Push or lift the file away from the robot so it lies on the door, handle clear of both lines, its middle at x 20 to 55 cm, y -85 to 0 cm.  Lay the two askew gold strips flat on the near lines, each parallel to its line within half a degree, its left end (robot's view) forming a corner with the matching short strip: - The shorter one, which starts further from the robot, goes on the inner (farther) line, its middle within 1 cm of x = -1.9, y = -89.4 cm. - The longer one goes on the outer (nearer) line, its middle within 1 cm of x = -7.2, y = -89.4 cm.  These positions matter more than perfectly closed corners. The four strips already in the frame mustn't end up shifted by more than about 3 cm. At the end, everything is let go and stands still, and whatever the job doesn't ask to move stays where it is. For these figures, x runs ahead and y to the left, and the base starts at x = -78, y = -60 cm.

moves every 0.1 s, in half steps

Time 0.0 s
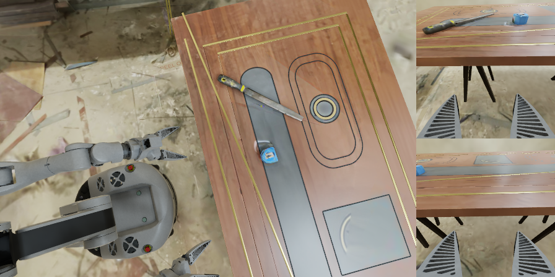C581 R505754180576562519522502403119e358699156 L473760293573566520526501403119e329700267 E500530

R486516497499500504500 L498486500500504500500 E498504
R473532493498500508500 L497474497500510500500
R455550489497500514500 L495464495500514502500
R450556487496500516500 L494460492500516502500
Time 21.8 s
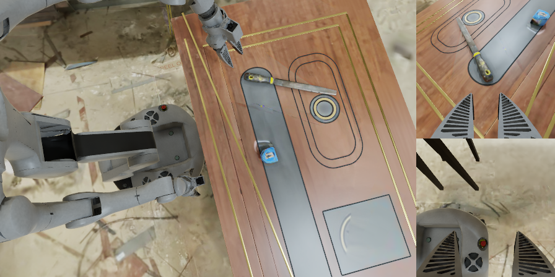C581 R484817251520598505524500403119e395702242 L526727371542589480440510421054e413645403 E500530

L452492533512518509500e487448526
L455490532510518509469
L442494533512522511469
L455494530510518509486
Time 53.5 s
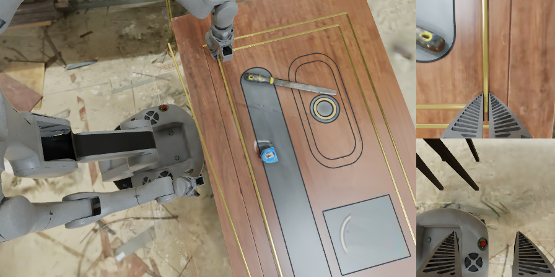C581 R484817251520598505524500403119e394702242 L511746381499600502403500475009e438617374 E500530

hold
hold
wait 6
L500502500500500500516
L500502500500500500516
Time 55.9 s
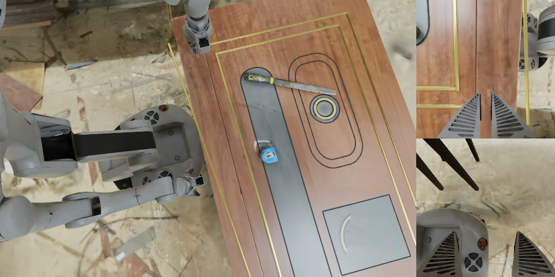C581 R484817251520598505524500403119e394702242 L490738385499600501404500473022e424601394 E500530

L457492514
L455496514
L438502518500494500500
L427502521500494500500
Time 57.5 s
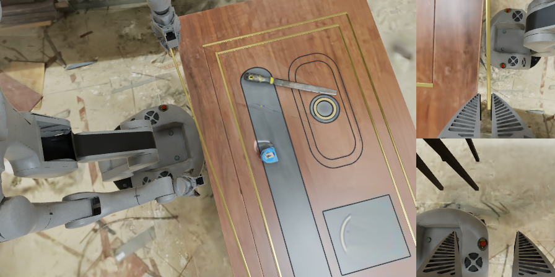C581 R484817251520598505524500403119e394702242 L463742391500600499405500468022e403601410 E500530

L488512505
L488512505
L486514505
L489510503
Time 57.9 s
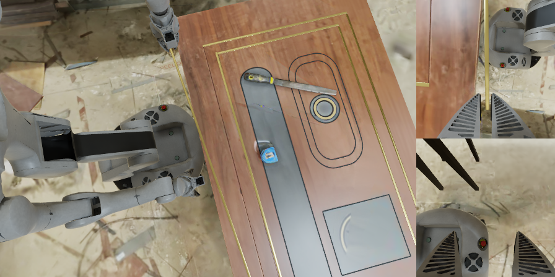C581 R484817251520598505524500403119e394702242 L462743391500600499405500467022e402601411 E500530

L491506504
L495504503
L495504503
L495504503
L497504503
L497504503
L498502501
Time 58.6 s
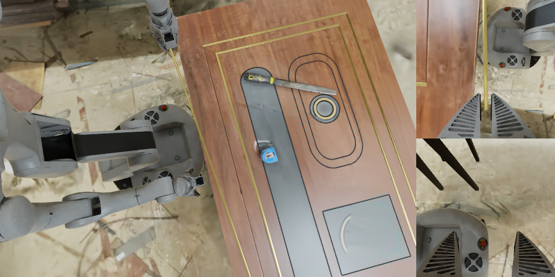C581 R484817251520598505524500403119e394702242 L461744391500600499405499467022e402602411 E500530

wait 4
L499506504
L501510506
L502508507
L504508501501502496500
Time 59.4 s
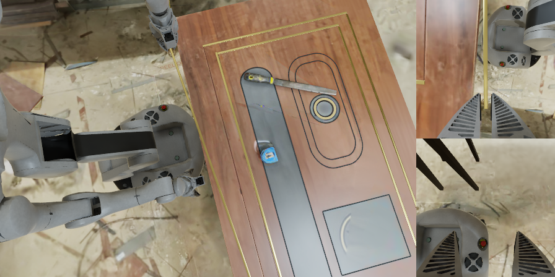C581 R484817251520598505524500403119e394702242 L461745393500600500406500467022e402603411 E500530

L502510499501502494500
L497508497
L498508500
L500510500499500504500
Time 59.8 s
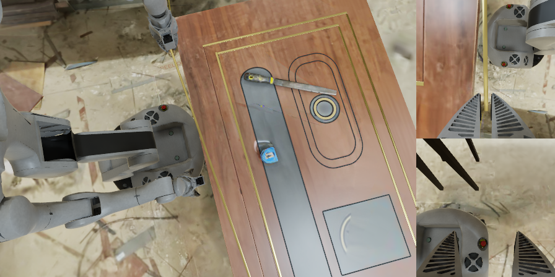C581 R484817251520598505524500403119e394702242 L461747393501600501405501468022e402603411 E500530

L500508500
L503502495498500501478
L502500492498500501478
L504498493498500500492
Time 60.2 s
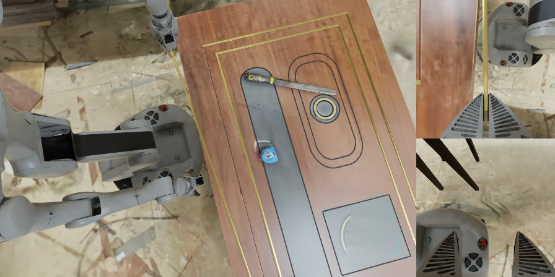C581 R484817251520598505524500403119e394702242 L460748393500600501405500467009e403604411 E500530

L504498493498502500492
L502498492498502500492
L501498494
L503498497
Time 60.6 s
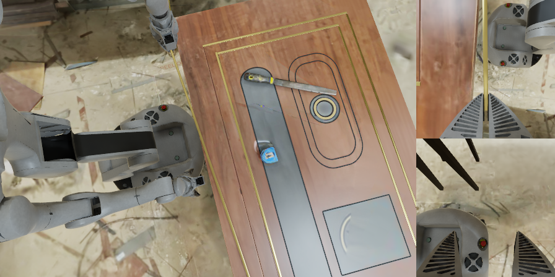C581 R484817251520598505524500403119e394702242 L460748393500600501405500468009e403604411 E500530

L503498497
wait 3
L500492500
L498484501
L497484503
L497486505
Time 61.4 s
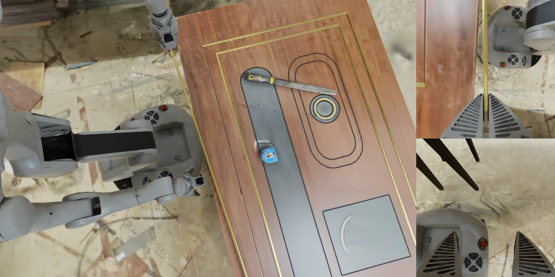C581 R484817251520598505524500403119e394702242 L461745392500600500405500469009e402602411 E500530

L508490510
L521496513503500503492
L544500513504502501492
L556504508500504500492
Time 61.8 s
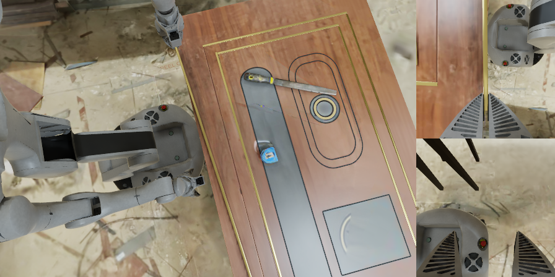C581 R484817251520598505524500403119e394702242 L468743394500600501405501470009e407602408 E500530

L562506507500506502492
L565506504
L555508501501504502492
L556508497
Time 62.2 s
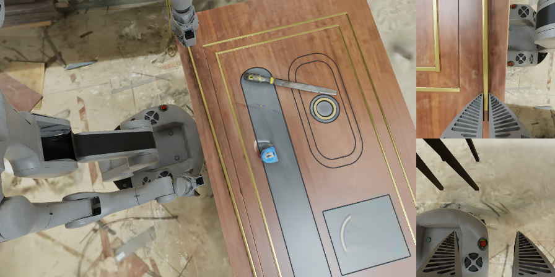C581 R484817251520598505524500403119e394702242 L481743394500600502404500473009e416604402 E500530

L560506492500504500492e543526469
L556506491e538528472
L525512498
L520510493
